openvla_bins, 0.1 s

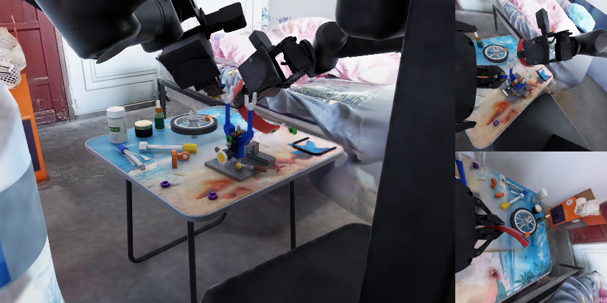R 35 -136 1137, -62 50 61, 68 -4 73, 7. L -28 -145 921, 40 51 76, 11 80 -59, 8. Camera 461, 0 -92 -40

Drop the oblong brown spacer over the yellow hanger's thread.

128 128 127 130 125 129 0 129 125 129 131 130 128 0
